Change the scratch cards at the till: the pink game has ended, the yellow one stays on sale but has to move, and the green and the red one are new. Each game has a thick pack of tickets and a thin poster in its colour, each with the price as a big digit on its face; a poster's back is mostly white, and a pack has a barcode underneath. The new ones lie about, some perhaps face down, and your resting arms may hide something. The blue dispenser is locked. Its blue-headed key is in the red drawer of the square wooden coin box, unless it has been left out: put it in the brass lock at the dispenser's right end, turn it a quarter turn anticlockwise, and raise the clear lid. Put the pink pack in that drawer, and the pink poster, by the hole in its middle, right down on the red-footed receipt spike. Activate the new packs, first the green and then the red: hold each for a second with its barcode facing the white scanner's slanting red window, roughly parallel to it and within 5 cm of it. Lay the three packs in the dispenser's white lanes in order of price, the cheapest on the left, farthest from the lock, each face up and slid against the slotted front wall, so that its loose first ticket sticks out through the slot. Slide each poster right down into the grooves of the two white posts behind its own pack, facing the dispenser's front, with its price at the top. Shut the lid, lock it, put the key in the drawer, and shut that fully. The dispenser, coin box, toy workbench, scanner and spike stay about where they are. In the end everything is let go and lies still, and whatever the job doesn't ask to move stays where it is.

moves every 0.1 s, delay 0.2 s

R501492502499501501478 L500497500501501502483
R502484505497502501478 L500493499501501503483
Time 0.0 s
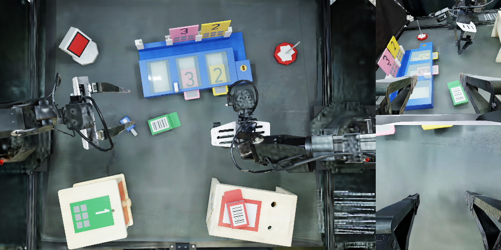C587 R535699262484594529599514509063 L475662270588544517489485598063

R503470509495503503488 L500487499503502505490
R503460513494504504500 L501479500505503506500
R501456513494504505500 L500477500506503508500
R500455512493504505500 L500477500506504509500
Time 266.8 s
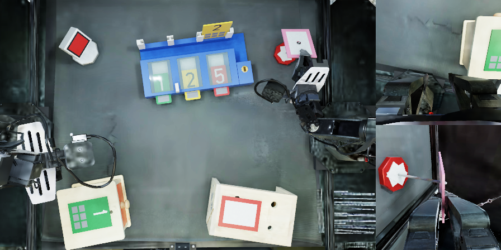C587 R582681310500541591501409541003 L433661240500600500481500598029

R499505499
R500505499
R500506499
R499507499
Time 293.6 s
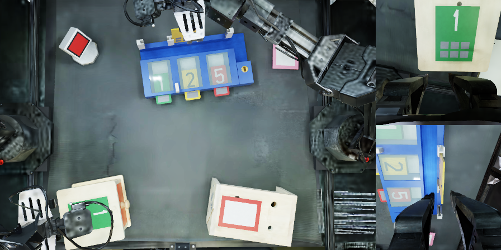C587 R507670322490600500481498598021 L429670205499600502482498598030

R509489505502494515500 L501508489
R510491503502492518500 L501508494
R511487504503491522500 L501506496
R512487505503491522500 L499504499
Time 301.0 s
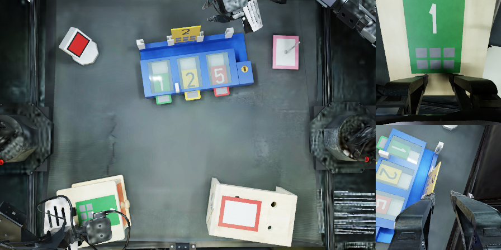C587 R517660324430571492461470587021 L437682201501600500483500599030

L513501503
L512501503
L513503504
L513501504
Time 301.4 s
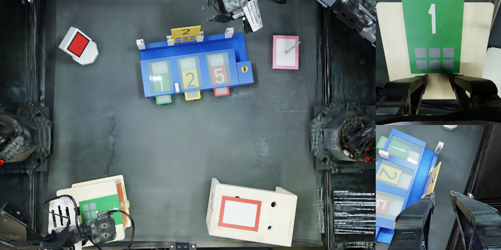C587 R517660324430571492461470587021 L439682201500600500483500599030

L513501503
L513500503
L513502503
L511502503
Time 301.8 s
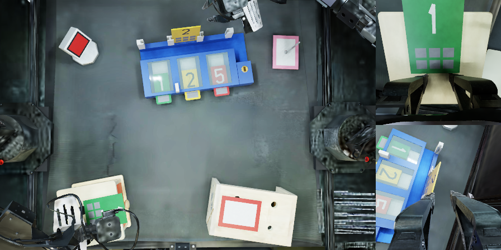C587 R517660324430571492461470587021 L442682202500600500483500599030

L510501503
L509503503
L508503503
L506502503
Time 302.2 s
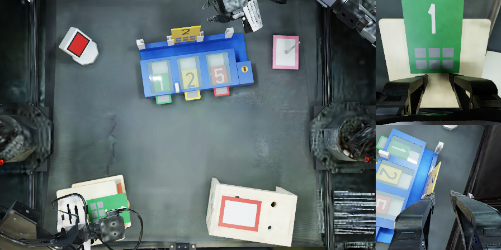C587 R517660324430571492461470587021 L443682202500600500483500599030

L507500503
L506499503
L500500500
L500500500
hold
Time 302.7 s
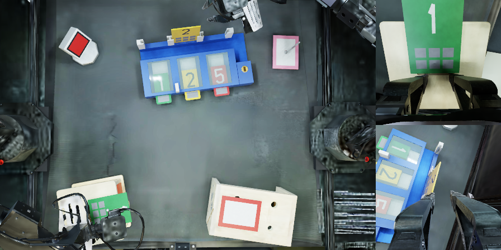C587 R517660324430571492461470587021 L444682202501600500483500599030

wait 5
L498497500
L496494500
L496483502499501501500
L496472504497502501500
L503466513491504501500
L510465522487505502500
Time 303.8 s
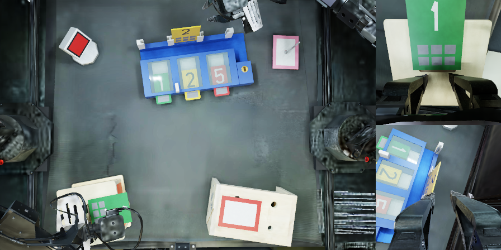C587 R517660324430571492461470587021 L442677203499600499485501599030

L516471531483504503500
L517476533481505504500
L512484522486503503500
L512486520485503503500
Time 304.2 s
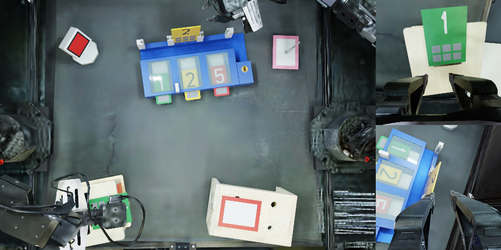C587 R517660324430571492461470587021 L446669212494598483492516598030

L513485520482507503500
L518485525479506504500
L519487525478506505500
L518489520478507505500
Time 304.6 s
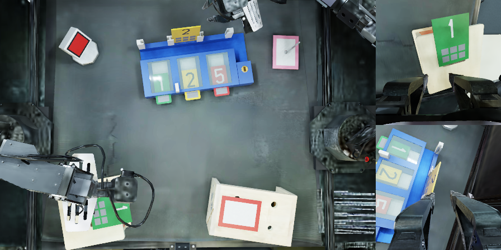C587 R517660324430571492461470587021 L449666221488593466498535594030

L518491517478507505500
L518493514478507505500
L518495512477507505500
L518497509477508505500
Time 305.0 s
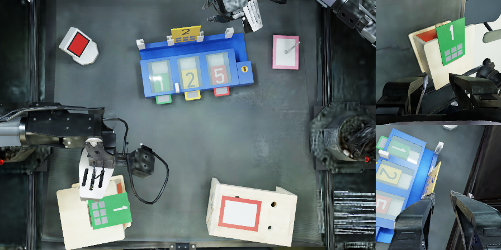C587 R517660324430571492461470587021 L455664228478581445503557582030

L518499507477508504500
L518501503477508504500
L518502501477508504500
L518504498478508504500
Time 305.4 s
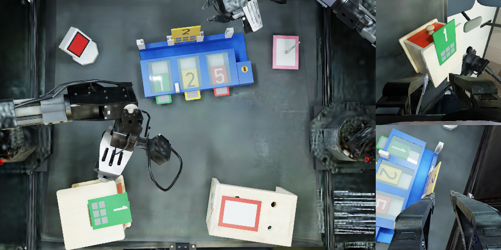C587 R517660324430571492461470587021 L461666231465560428506578562030

L518506496477508504500
L517508493477508503500
L517509491477507503500
L518511487477507503500
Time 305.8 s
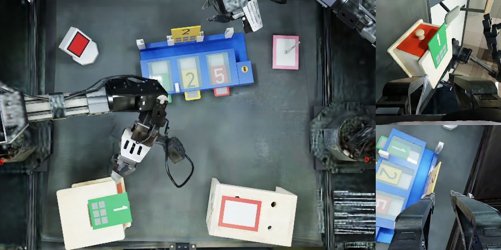C587 R517660324430571492461470587021 L466671230454538420505591541030

L518513483477508503500
L515514479478508503500
L512511480480507502500
L510508483483506501500
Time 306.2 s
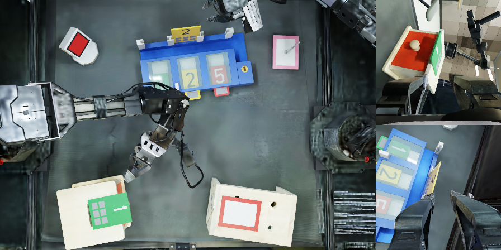C587 R517660324430571492461470587021 L471678224445516418502598518030

L506503486487504499500
L503500487490502499500
L501498488492501498500
L501497490493501498500
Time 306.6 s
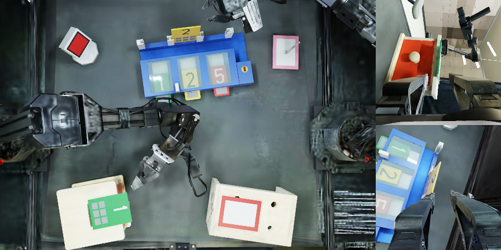C587 R517660324430571492461470587021 L473682219441505419499600506030

L501497491494501498500
L500495492495501498500
L498494492495500498500
L498493492496500498500
